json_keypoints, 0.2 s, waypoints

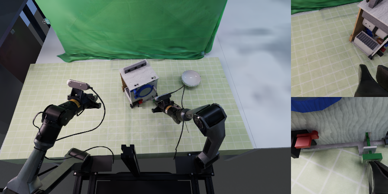R 337 -80 22, 65 46 -61, 47 -87 -15, 0. L 227 222 285, 68 -24 -69, -30 -95 3, 18. Camera -136 -10 934, 49 0 -87, 1 -100 0
{"right": {"points": [259.5, -135.1, 95.8, 332.3, -71.6, 23.8, 341.7, -89.0, 20.8]}, "left": {"points": [144.7, 250.9, 368.2, 221.1, 204.2, 286.0, 232.5, 240.3, 284.8]}}

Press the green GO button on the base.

{"right": {"points": [265.3, -131.9, 95.7, 338.1, -68.8, 23.5, 347.7, -86.1, 20.7]}, "left": {"points": [144.8, 250.8, 368.2, 221.2, 204.4, 286.0, 232.4, 240.1, 284.8]}}
